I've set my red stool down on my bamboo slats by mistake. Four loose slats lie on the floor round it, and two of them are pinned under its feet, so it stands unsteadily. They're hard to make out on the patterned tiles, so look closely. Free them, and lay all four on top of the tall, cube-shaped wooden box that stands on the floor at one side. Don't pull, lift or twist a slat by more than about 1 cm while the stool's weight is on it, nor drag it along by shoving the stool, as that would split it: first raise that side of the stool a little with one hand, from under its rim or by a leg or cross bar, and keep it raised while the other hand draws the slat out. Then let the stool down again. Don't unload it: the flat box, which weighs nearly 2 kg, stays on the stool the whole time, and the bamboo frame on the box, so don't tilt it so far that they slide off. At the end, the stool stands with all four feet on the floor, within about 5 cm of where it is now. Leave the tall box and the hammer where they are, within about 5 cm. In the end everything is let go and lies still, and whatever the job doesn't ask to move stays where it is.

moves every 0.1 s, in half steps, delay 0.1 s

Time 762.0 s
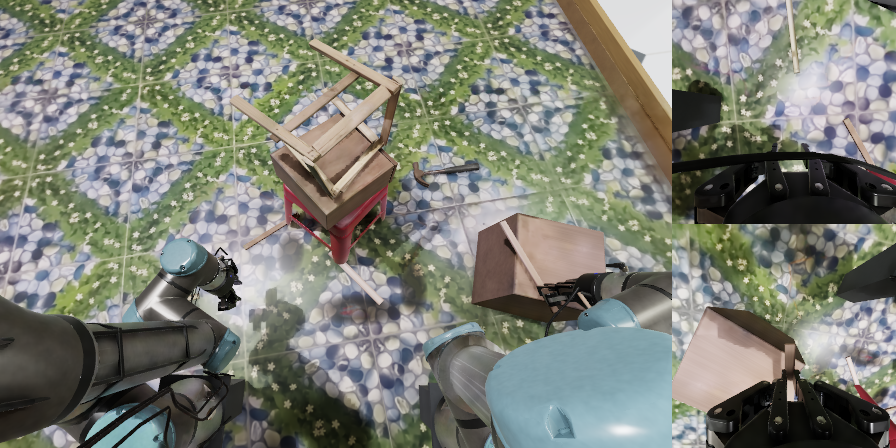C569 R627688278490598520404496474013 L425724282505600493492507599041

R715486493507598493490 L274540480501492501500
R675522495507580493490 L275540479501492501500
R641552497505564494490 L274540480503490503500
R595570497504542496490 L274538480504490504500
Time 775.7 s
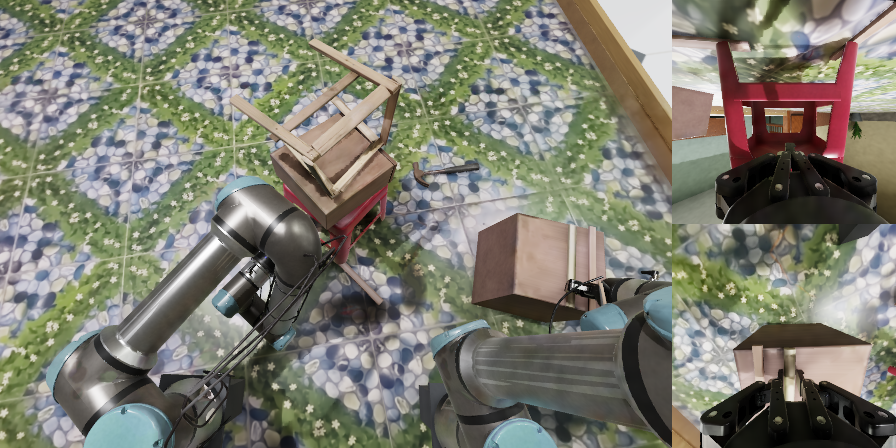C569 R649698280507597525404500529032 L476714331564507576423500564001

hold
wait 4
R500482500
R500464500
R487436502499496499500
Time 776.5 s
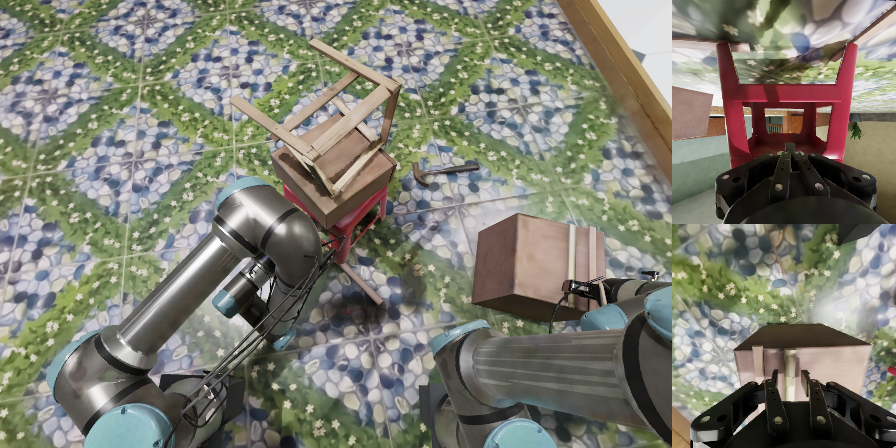C569 R649698280507597525404499529041 L476715331564507577423500564001

R476414505497494497500
R440426510494482495500
R406444514491472492500
R362478520488460489500
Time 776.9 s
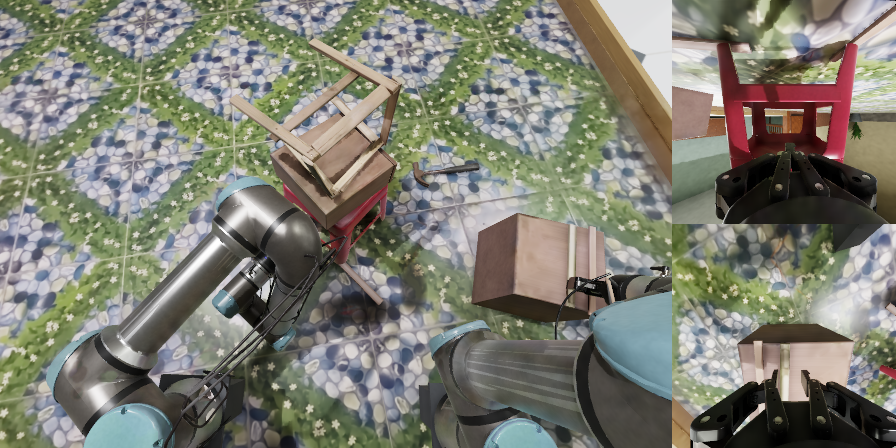C569 R646690281507597524403500526041 L476715331564507577423500564001

R325508522487452488500
R303534523485446486500
R292548523485444486500
R286560521484442488500
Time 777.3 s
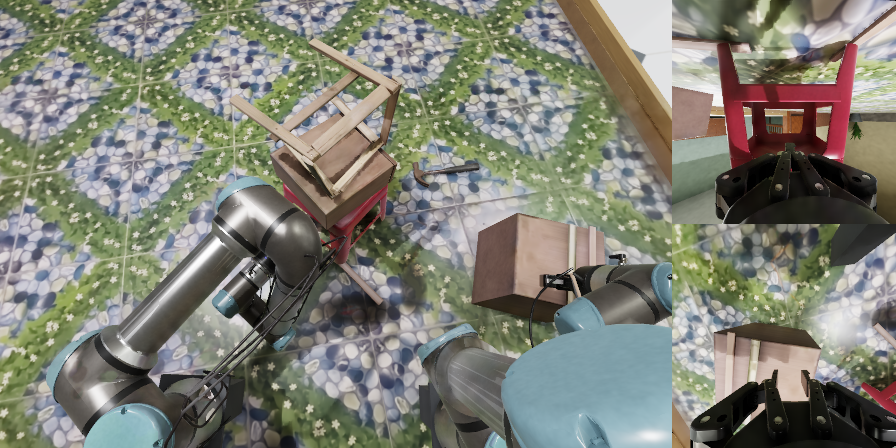C569 R630689283507598521401505510041 L476715331564507577423500564001

R283568521485444489500
R283576518486446492500
R284582516484446494500
R285588515486448495500
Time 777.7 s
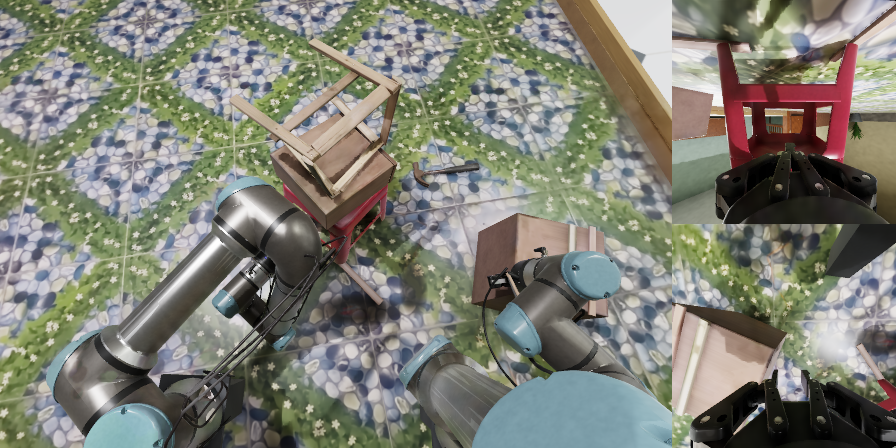C569 R601697287507598516402510483041 L476714331564507577423500564001

R288594512484450496500
R290598511486452498500
R291602509484454499500
R294608509486454501500
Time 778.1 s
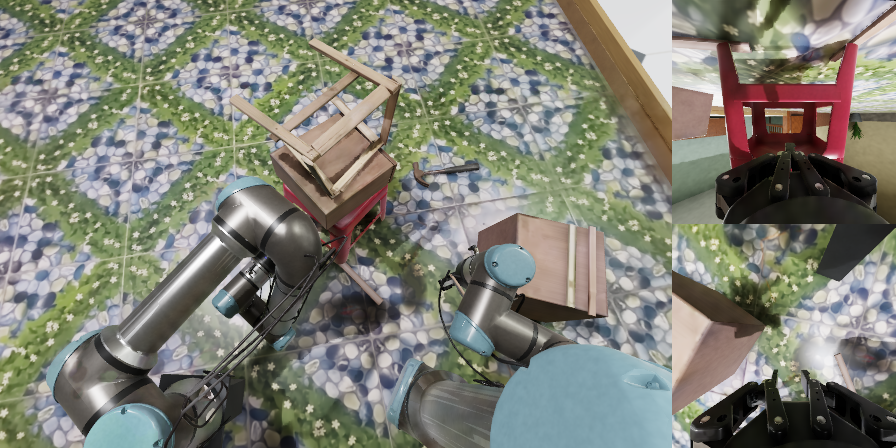C569 R575708289505599511408509463041 L476714331564507577423500564001

R295610510486456501500
R298616510486456503500
R299618509486458503500
R315630507487462505500
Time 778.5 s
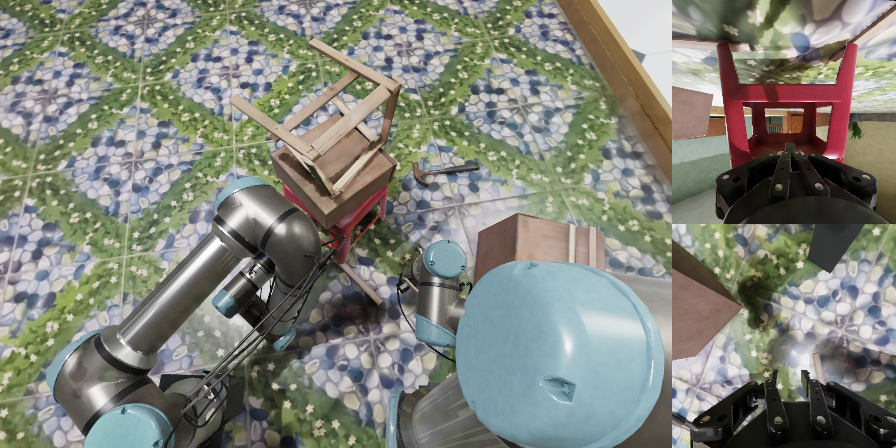C569 R551721290503600506416506446041 L476714331564507577423500564001

R330640505489466503500
R367648503492474503500
R400652503494482503500
R435634500496488502500
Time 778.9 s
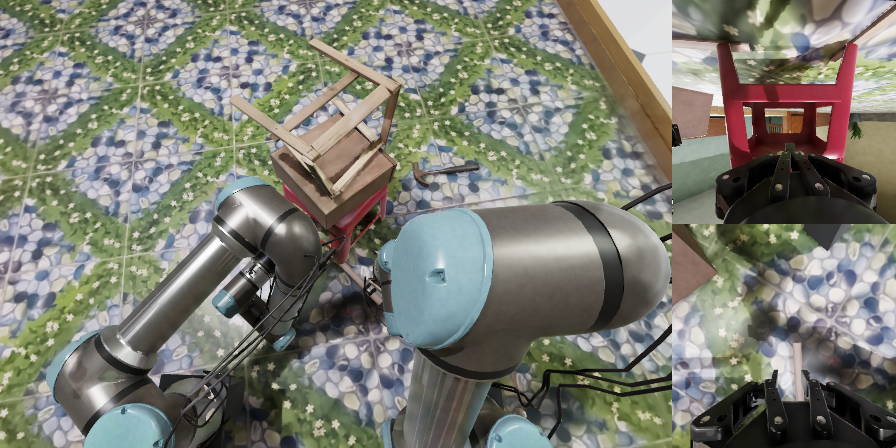C569 R531737291501600501425501434041 L476714331564507577423500564001

R462614500499494501500
R479578500
R489550500
R494528500
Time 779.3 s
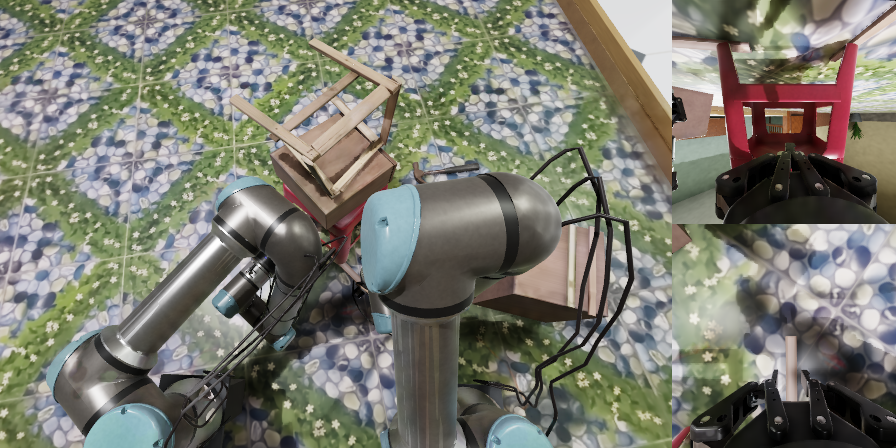C569 R525751291500600500427500431041 L476714331564507577423500564001

R497514500
R497506500
hold
hold
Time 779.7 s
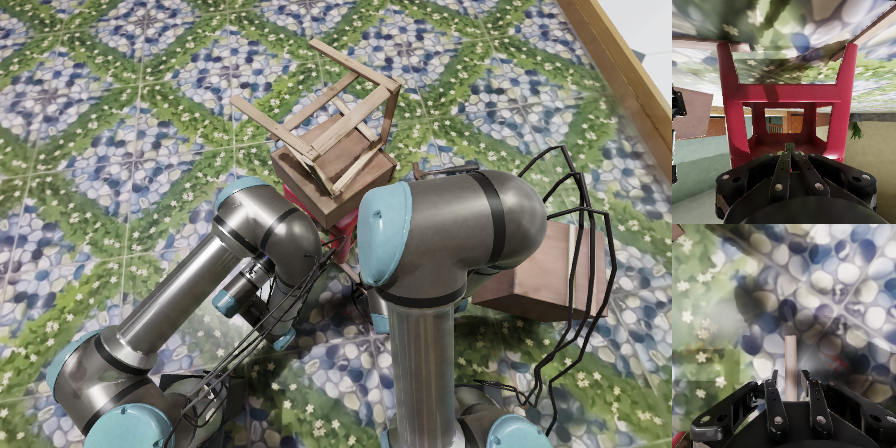C569 R524754291500600500427500431041 L476714331564507577423500564001

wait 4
L510500512
L521500527
L534500542
L545498555
L540490551
